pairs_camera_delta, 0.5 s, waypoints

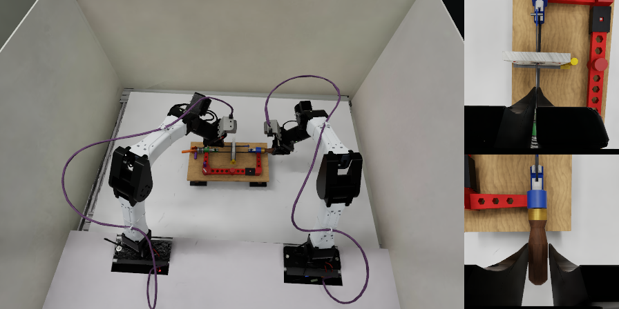R 168 -19 1013, -71 32 63, 2 -88 48, 26. L -37 -39 980, 72 32 62, 1 88 -47, 2. Camera 984, 0 -47 -88

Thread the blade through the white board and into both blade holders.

R: position x=+0 y=+0 z=+0 grip=-12 | L: position x=+12 y=+2 z=+7 rotation rx=-0.6 ry=+1.2 rz=-0.4 grip=-2
